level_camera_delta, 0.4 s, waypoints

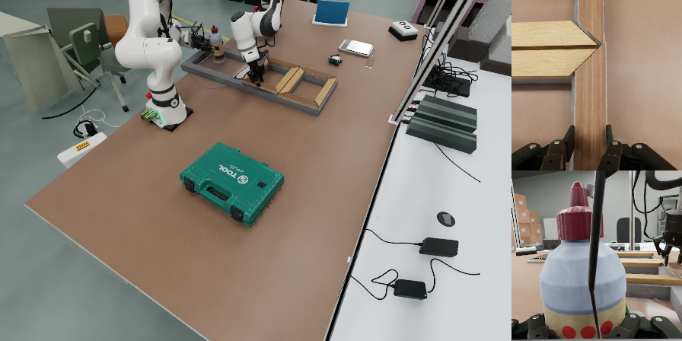R -225 757 1504, 96 4 -29, -29 0 -96, 68. L 14 792 1171, 27 95 -14, -48 0 -88, 37. Camera 869, -1 80 60, 100 1 0

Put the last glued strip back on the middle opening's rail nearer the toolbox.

R503499502500500500462 L499519503499501499463
